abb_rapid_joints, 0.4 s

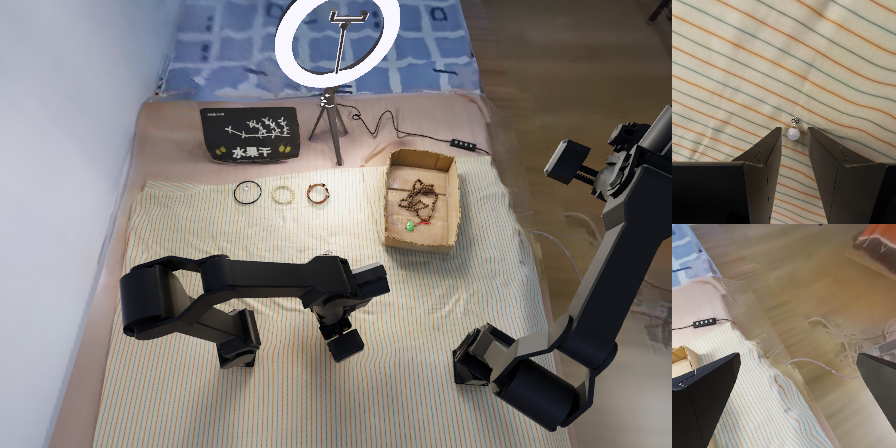R joints -31 66 77 -55 -1 -3, 271 -387 301, 63 -36 -69, -47 -88 3, 86. L joints -68 78 35 -47 0 -8, 72 58 17, 1 -1 -100, -86 -51 0, 19. Camera -138 40 831, 47 2 -88, 7 -100 2
T_ROB_R: MoveAbsJ [-30.5,65.6,77.1,-55.0,-0.6,-2.6], vmax, fine, tool0;
T_ROB_R: g_MoveTo 86.0;
T_ROB_L: MoveAbsJ [-67.6,77.6,35.4,-47.3,-0.1,-7.9], vmax, fine, tool0;
T_ROB_L: g_MoveTo 18.5;

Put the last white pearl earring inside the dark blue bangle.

T_ROB_L: MoveAbsJ [-67.6,78.0,35.1,-46.5,-0.1,-7.9], vmax, fine, tool0;
T_ROB_L: g_MoveTo 6.0;
